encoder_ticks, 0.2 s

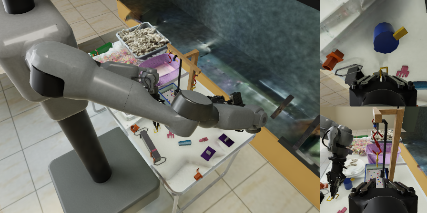R joints 2 49 -69 32 68 30 -81, 559 -215 236, 2 87 -49, 100 -2 0, 19. L joints 42 -91 4 -59 -130 6 -74, 351 -123 32, -20 -48 -85, 90 -43 3, 7. Camera -15 -706 1059, 35 53 -77, 83 -55 0
2072,2600,1267,2418,2818,2386,1132,19,2527,1017,2095,1374,565,2118,1206,7

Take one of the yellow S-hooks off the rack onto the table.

2072,2600,1267,2418,2818,2386,1132,18,2515,1014,2106,1421,563,2136,1234,0
